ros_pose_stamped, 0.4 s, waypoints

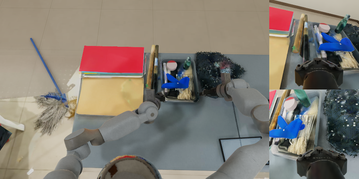R 606 -378 27, 31 37 -87, 15 -93 -34, 0. L 610 -149 33, 69 -30 -66, -15 -95 27, 0. Camera -9 -12 1253, 46 2 -89, 3 -100 0
right_pose: {position: {x: 0.6059, y: -0.3784, z: 0.0268}, orientation: {x: -0.967, y: -0.044, z: -0.170, w: 0.186}}
right_gripper: {position: 0.0000}
left_pose: {position: {x: 0.6105, y: -0.1494, z: 0.0327}, orientation: {x: 0.910, y: -0.016, z: 0.382, w: 0.158}}
left_gripper: {position: 0.0000}

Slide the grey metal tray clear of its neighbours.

right_pose: {position: {x: 0.5529, y: -0.3542, z: 0.0310}, orientation: {x: -0.965, y: -0.037, z: -0.167, w: 0.201}}
left_pose: {position: {x: 0.5557, y: -0.1637, z: 0.0393}, orientation: {x: 0.907, y: -0.041, z: 0.376, w: 0.184}}
